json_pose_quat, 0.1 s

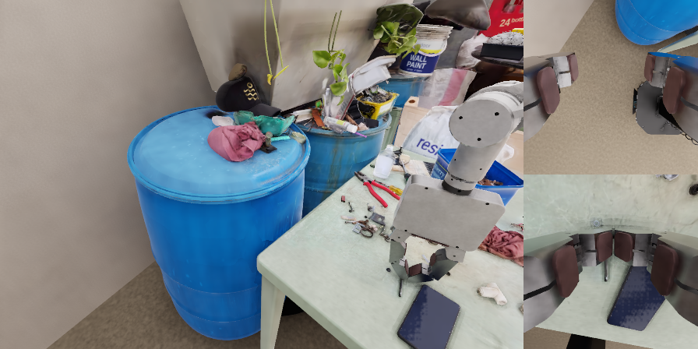R 438 -368 7, 1 0 -100, -50 -87 0, 13. L 267 511 272, 30 -2 -96, 0 -100 2, 102. Base. Camera 56 -1 578, 83 0 -56, 0 -100 0
{"right": {"position": [0.438, -0.368, 0.007], "rotation": [0.001, -0.967, 0.256, -0.006], "gripper": 0.013}, "left": {"position": [0.267, 0.511, 0.272], "rotation": [0.008, 0.989, 0.003, 0.149], "gripper": 0.102}, "base": [0.000, 0.000, 0.000]}

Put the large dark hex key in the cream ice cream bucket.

{"right": {"position": [0.437, -0.366, 0.007], "rotation": [0.001, -0.966, 0.258, -0.006], "gripper": 0.012}, "left": {"rotation": [0.008, 0.989, 0.003, 0.150]}}
